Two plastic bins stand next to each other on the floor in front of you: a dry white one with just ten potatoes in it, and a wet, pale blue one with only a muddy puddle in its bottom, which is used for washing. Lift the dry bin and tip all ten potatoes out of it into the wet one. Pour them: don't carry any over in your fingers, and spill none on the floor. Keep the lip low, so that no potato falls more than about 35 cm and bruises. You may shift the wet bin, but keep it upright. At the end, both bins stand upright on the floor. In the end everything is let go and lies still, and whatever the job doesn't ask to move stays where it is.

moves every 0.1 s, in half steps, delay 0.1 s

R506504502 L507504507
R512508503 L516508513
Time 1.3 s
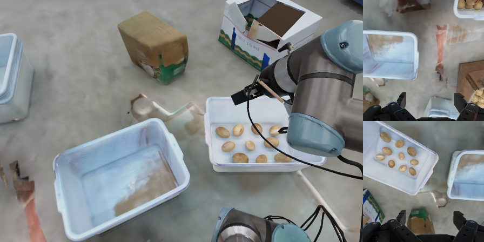C557 R547621352480587544412503453087 L385620267479588543412502453087

R530520510498502499500 L539520535497502501500
R545530515496504500500 L560532551496504500500
R566544523494508498500 L591546577493506500500
R585558531491510499500 L615560598491508499500
R600570536489510498500 L637572617488510500500
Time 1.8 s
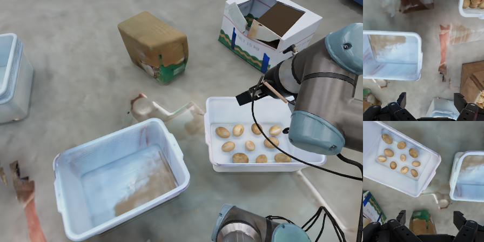C557 R553625354481588543411503455087 L393624275480589542411501455087

R610578540488512497500 L651580628488510500500
R616582541488512497500 L659584633487512499500
R619584541486512496500 L663586636487512499500
R622586540486512496500 L664588637487512499500
R622588540486512496500 L666588638487512499500
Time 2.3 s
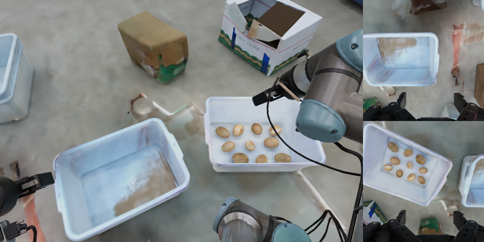C557 R569636360485591538408502460087 L416636294483592536408499460087

R623588541486514496500 L666586638487512499500
R623590541486514496500 L665588639487512499500
R622590540486514496500 L665588639487514499500
R622592540486514496500 L666590638487514499500
R622592540485514497500 L666592638487514499500
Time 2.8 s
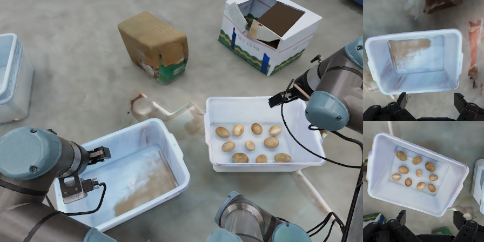C557 R587649366490594533406501467087 L440649315486594531406497467087

R622594540483516496500 L666594638485514497500
R620594539483516496500 L666594638485514497500
R620596539483516496500 L666596638485514497500
R620596539484516495500 L664598637483516496500
R622596540484518495500 L664598637483516496500
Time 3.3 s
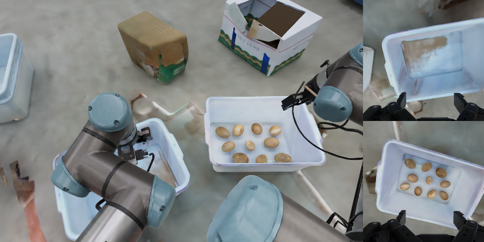C557 R605663372494597525403500474087 L465663336489596524404496474087

R620598539483518494500 L663600636482516498500
R620598539482518495500 L663602636482518498500
R620602539480518494500 L661604634481518497500
R620604539480520494500 L659608633481518497500
R618606538480520494500 L659610633479520499500
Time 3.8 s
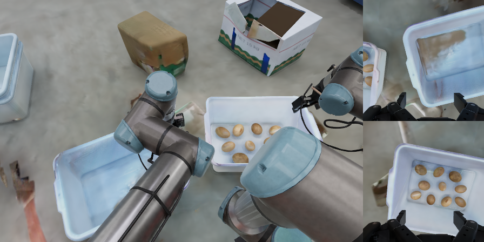C557 R623678378498599517401501483087 L489678356492598516402495483087

R618608538478522493500 L657612632478520498500
R615612539478522493500 L657614629478522498500
R615614539477524492500 L654618627476522497500
R612616536480520494500 L648620621479520496500
R608618536483518496500 L643620618482516498500
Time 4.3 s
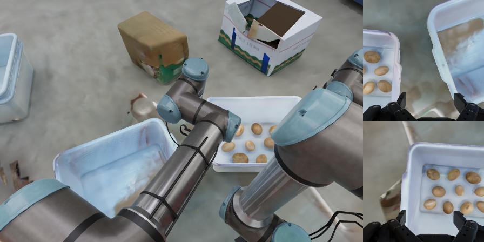C557 R640694384503600505400503494087 L513694377495600505400495494087

R592608531488512497500 L625610602488510500500
R581598526492508497500 L607600588493506500500
R559576519 L579578563
R543558514 L556560546
R528538508 L535540527
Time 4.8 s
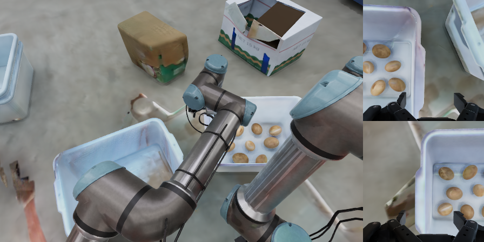C557 R652709388505600500400505499087 L529709390495600500400495499087

R518522505 L519524515
R511512502 L512514508
R506506502 L506508502
R504504500 L504504500
R504504500 L503504499
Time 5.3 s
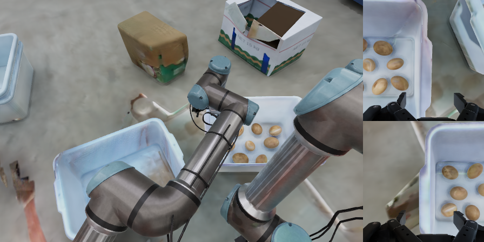C557 R654711388505600500400505499087 L531711392495600500400495499087

R504502500
hold
hold
hold
hold
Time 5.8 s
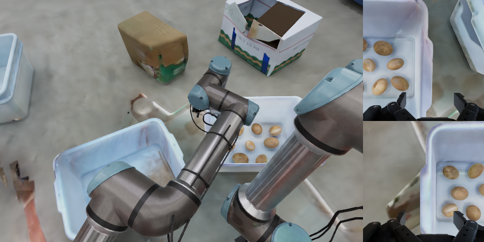C557 R654711389505600500400505499087 L532712392495600500400495499087

hold
R499510502500500500493 L501510506500500500493
R502520504500500500493 L502520508500502500493
R504552505500500500489 L504550512500502500490
R505582508500502500489 L503578514
R504606505500502500488 L502604511500502500489
R502622504500502500492 L501620510500500500493
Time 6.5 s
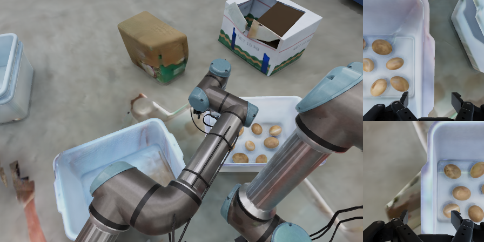C557 R655718389505600500400505499079 L532718394495600500400495500079

R499614502500500500490 L500614504500500500491
R497600501500500500493 L498602503500500500492
R497578501500500500490 L497580501500500500490
R498560499500500500493 L497562501500500500492
R498540499500500500460 L496542500500500500460
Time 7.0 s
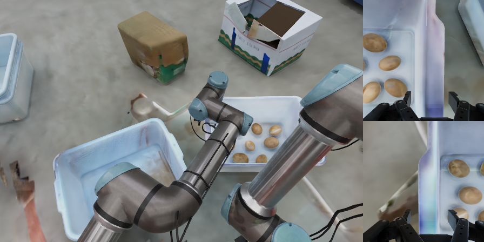C557 R655733390505600500400505500069 L533733394495600500400495500070

R497526498500500500460 L496526500500500500460
R497514498499500502460 L496514500500500500460
R497508501499500502460 L497508501500500500460
R497504501499500502460 L497504501500500500460
R496504500501500503460 L500502500500500500460
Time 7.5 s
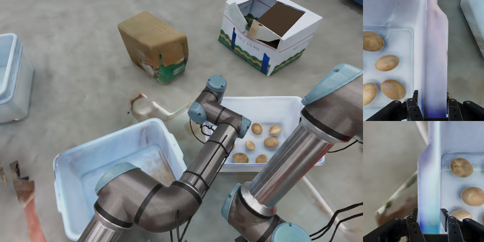C557 R656736390505600500400505500044 L532736394496600500400496500045

R496504500502500501460 L500502500500500500460
R496504500502500501460 L500502500500500500460
R496504500
R496502500
R496502500
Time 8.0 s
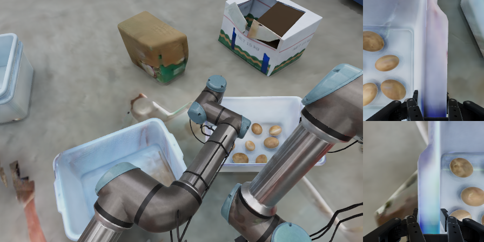C557 R656736390505600500400505500044 L532736394496600500400496500045

R496502500
R496502500
R496502500
R496502500
R496502500
R496502500
R496502500
R496502500
R496502500
R496502500
R496502500
R496502500
R496502500
R496502500
R496490500 L498490499
R496478500 L498478499
R491446503501498498490 L492450497
R487412506 L488422497501500498490
R479366515506496494490 L477388495506498494490
R469332523509494489490 L467366496508496491490
R455308526513492487490 L454358494512494489490
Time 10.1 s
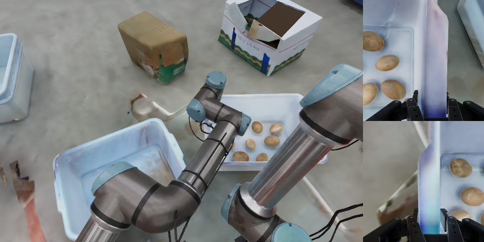C557 R654728390505600500400505499043 L531729394496600501400496499045

R443296530515492484490 L445354493514492485490
R432290532518490483490 L434356491517490485490
R423290534519490481490 L428358490518488483490
R415292536521488482490 L422362488520488484490
R410294537524488482490 L417366489522486484490
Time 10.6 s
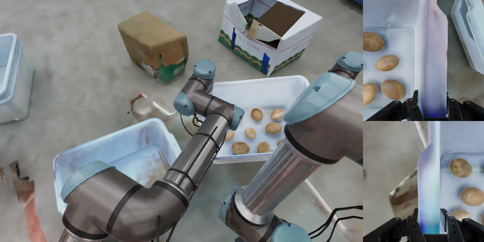C557 R644696394512599509401513495043 L521707393504600509400505494045

R401296536524486482490 L410370488524486485490
R395298537525486483490 L406372487524486485490
R386302536527484484490 L401374488526486486490
R380306535527484484490 L395376489526484486490
R374312533529484485490 L388378490528484487490
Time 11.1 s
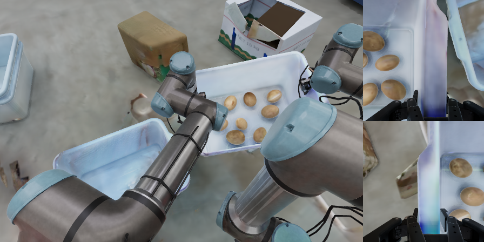C557 R629668400519596522403522489043 L508689391511597521402514488045

R367316533529484488490 L382380488529484488490
R357322529531484489490 L373380487530484491490
R351328528533484490490 L367382486530482491490
R342336524531484492490 L357386486530482493490
R334344522533482493490 L349390484532482494490
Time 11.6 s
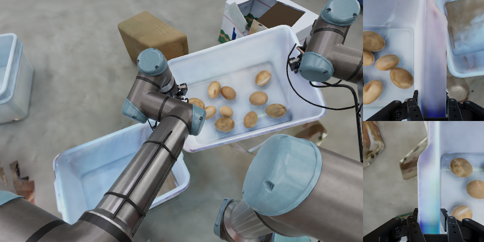C557 R608643405522590537406529485043 L490672389514592536404522482044

R324356518534482496490 L338396482533482497490
R317364515535482497490 L330400479534482498490
R307380511536482499490 L320408477533482500490
R301392510536482499490 L312416474534480503490
R294410503535482501490 L304426469533480504490
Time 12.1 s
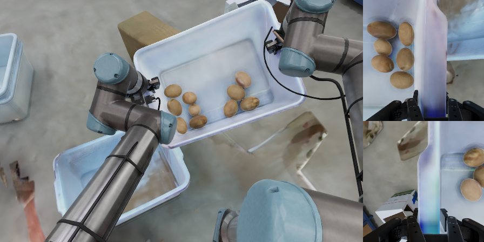C557 R584626408519584551407533481043 L468660387512586550406526478044

R289424500536482504490 L297436464533480504490
R283444494534482506490 L290450460532482506490
R281460490533482507490 L286460455531482508490
R281476485532482509490 L284472451531482511490
R281488482531482511490 L283480449530482512490
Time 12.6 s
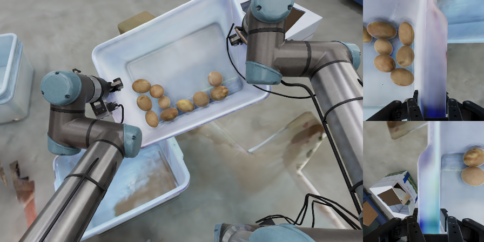C557 R549616408512573567409535478043 L434652381503575566408528473044

R282506481532482513490 L283490446530482512490
R282518481531482515490 L282498443529482514490
R284530480531482515490 L285506442530482517490
R288540478531484518490 L287510439530482517490
R309544479530484517490 L308514443527482517490
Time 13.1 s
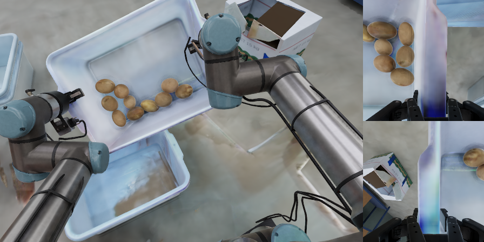C557 R516619406500562578409532474043 L402652373492564576409526469044

R329546481527486517490 L328516446527484517490
R368540484524488515490 L366514457522486514490
R401532488519490512490 L398510466517488511490
R436518492513494509490 L434506477512492508490
R463508495508496505490 L459502486507494504490
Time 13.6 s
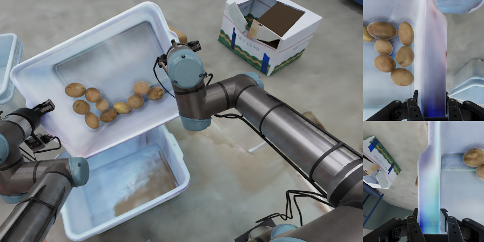C557 R495626404490552585409529472043 L381654367482554582409524465044

R481502497505498503490 L477498492505496503490
R489496498 L486496496
R494494498 L492496497
R497494498 L494496498
R498494499 L494496498
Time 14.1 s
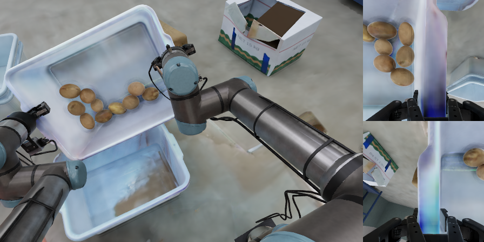C557 R492627403489551585408528471043 L378655366481553583410524464044

R500496500 L496496500
L498498499
L498498499
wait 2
R493504500503500502490 L492502495502500501490
R484512499505498503490 L484506492502498504490
R462528500512494508490 L464512479509494508490
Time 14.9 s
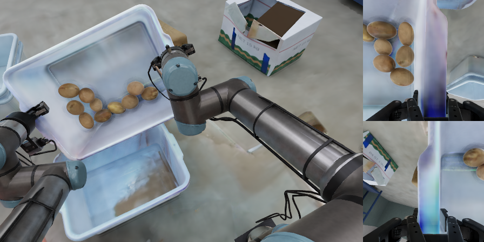C557 R491627403488550586408528471043 L377654365480552583410523464044

R443544499517490511490 L447522471516490513490
R430560498527484517490 L437530454524484518490
R422570492533480523490 L431534441534480522490
R433574486539478525490 L445534431539478525490
R447572478542478527490 L461532425542478527490
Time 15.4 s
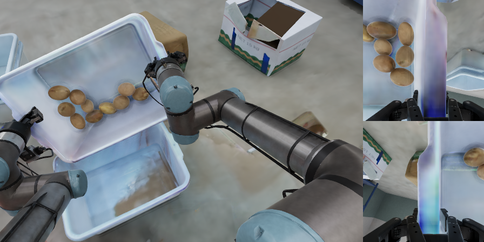C557 R482635403478538590408524468044 L369657360470539587411520460044

R473564468544478528490 L483530420544480528490
R493558460546480528490 L504526417546482528490
R509550453545484526490 L518524421543484525490
R521544449543488523490 L525522424543488523490
R524536449539490520490 L526520434537490519490
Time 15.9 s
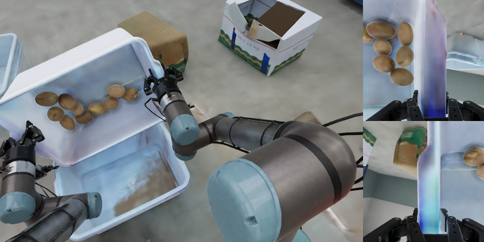C557 R479643399466514593409519464043 L367661349458516589412517456045

R524530451534492517490 L526516441534492517490
R523524457531494515490 L522512450531494515490
R520518461525496513490 L520510458526496515490
R519512467523496512490 L518506464525496513490
R517510470521496511490 L516502468523496512490
